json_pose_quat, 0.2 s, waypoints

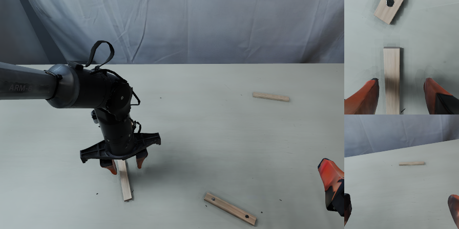R 176 -290 176, 97 3 -24, -2 -98 -19, 99. L 282 108 31, -1 1 -100, 29 -96 -1, 45. Camera -12 -2 497, 70 1 -71, 0 -100 -1
{"right": {"position": [0.176, -0.290, 0.176], "rotation": [0.069, -0.786, 0.067, -0.611], "gripper": 0.099}, "left": {"position": [0.282, 0.108, 0.031], "rotation": [0.004, -0.989, -0.147, 0.002], "gripper": 0.045}}

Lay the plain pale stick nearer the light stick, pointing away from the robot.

{"left": {"position": [0.281, 0.107, 0.030], "rotation": [0.006, -0.989, -0.148, 0.006], "gripper": 0.044}}
